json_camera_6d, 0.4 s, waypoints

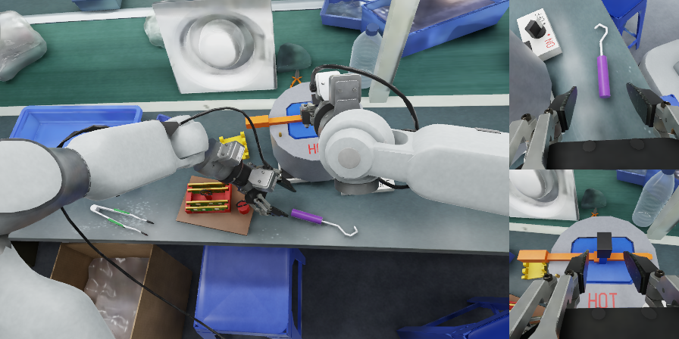R 136 -133 739, 4 -32 95, 99 -10 -8, 45. L 81 78 836, 72 44 53, -31 89 -32, 59. Camera 850, -12 -44 -89
{"right": {"position": [0.136, -0.133, 0.739], "rotation": [-0.119, -0.942, -0.314, 0.992, -0.099, -0.078], "gripper": 0.045}, "left": {"position": [0.081, 0.078, 0.836], "rotation": [0.615, -0.071, -0.785, -0.311, 0.894, -0.324], "gripper": 0.059}}

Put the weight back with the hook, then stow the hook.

{"right": {"position": [0.136, -0.133, 0.739], "rotation": [-0.122, -0.942, -0.313, 0.992, -0.102, -0.079], "gripper": 0.046}, "left": {"position": [0.087, 0.084, 0.837], "rotation": [0.610, -0.111, -0.785, -0.337, 0.860, -0.383], "gripper": 0.060}}
